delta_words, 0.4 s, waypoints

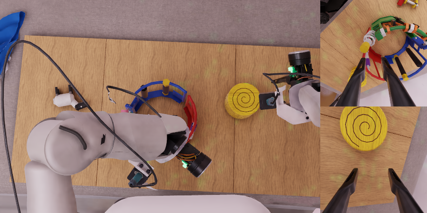R 244 941 199, -36 91 22, -13 -29 95, 41. L 11 872 78, 0 100 0, -78 0 63, 23. Camera 1058, 0 98 18, 100 0 0

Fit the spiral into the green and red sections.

R right 0 tipaway 0 open 1 L down 1 ccw 46 tipright 1 open 1
